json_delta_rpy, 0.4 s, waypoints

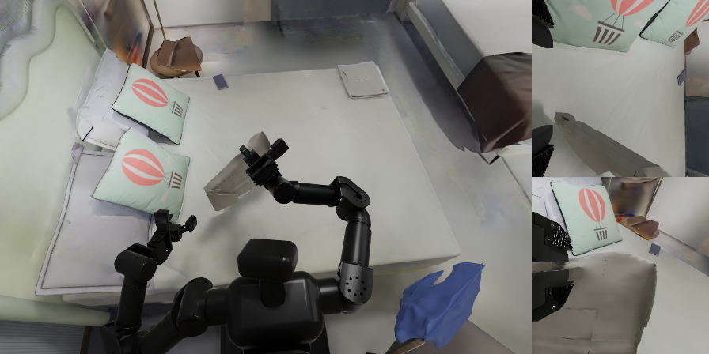R 584 59 461, 78 26 -57, -36 -55 -75, 9. L 408 358 279, 81 -15 -57, -16 -99 3, 82. Camera -92 15 1394, 51 -3 -86, -8 -100 -2

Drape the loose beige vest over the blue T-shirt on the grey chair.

{"right": {"position": {"x": -33.1, "y": -27.9, "z": 26.8}, "rotation": {"roll": -1.8, "pitch": -4.7, "yaw": 7.4}, "grip": 0.00}, "left": {"rotation": {"roll": -0.1, "pitch": 0.1, "yaw": -0.1}}}
